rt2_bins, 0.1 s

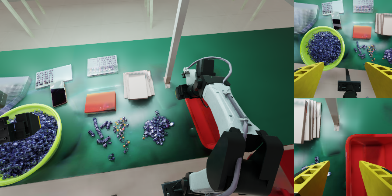R 388 -336 144, 47 -3 -88, -3 -100 2, 65. L 279 278 323, 50 2 -87, 2 -100 -1, 94. Camera 68 -68 705, 50 -11 -86, -21 -98 0

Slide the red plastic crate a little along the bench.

0 132 126 124 128 128 128 93 128 128 128 128 128 128 0
